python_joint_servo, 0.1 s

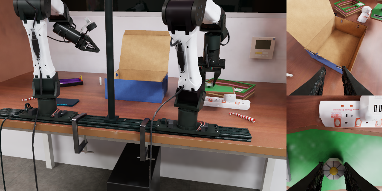R joints -20 67 49 -59 -3 -14, 212 -319 120, 23 -3 -97, -10 -99 1, 28. L joints 12 81 65 -56 56 68, 308 178 219, 36 -77 -53, -91 -42 0, 24. Camera -749 -257 367, 93 19 -31, 20 -98 1
right.servo_j([-0.351, 1.168, 0.859, -1.032, -0.046, -0.249])
right.gripper.move(0.028)
left.servo_j([0.214, 1.411, 1.129, -0.970, 0.972, 1.192])
left.gripper.move(0.024)

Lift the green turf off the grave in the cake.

right.servo_j([-0.328, 1.059, 0.702, -0.976, -0.070, -0.307])
right.gripper.move(0.000)
